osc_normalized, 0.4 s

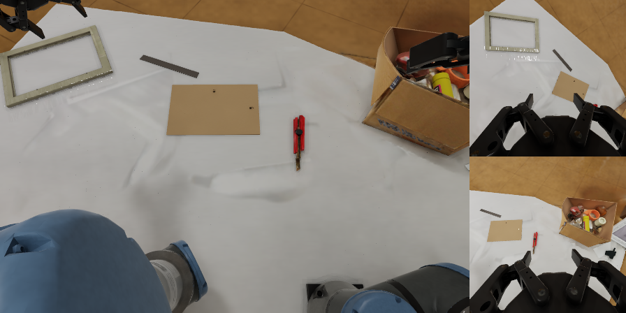R 376 -317 430, 49 -2 -87, -1 -100 1, 88. L 529 338 382, 31 -7 -95, 41 -89 20, 87. Camera 73 -1 745, 42 0 -91, 1 -100 0

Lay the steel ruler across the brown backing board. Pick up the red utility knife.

[0.000, 0.000, 0.000, 0.000, 0.000, 0.000, -1.00, 0.641, -0.122, -0.521, -0.091, 0.217, 0.404, -1.00]
